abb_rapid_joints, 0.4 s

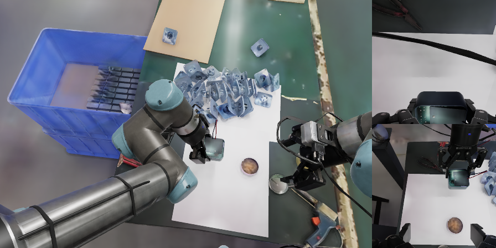R joints 53 -109 112 -77 -70 51, 360 -247 290, -1 42 -91, 100 1 0, 87. L joints 47 -81 120 -146 -107 45, 430 -66 135, 0 -40 -91, 100 0 0, 69. Camera 126 -41 902, 44 7 -89, 15 -99 0
T_ROB_R: MoveAbsJ [53.4,-108.8,111.8,-77.3,-70.3,50.7], vmax, fine, tool0;
T_ROB_R: g_MoveTo 87.1;
T_ROB_L: MoveAbsJ [47.1,-81.0,120.3,-145.9,-107.4,44.7], vmax, fine, tool0;
T_ROB_L: g_MoveTo 69.4;

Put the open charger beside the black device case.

T_ROB_R: g_MoveTo 87.6;
T_ROB_L: MoveAbsJ [65.3,-69.2,119.2,-150.6,-112.1,63.3], vmax, fine, tool0;
T_ROB_L: g_MoveTo 29.1;
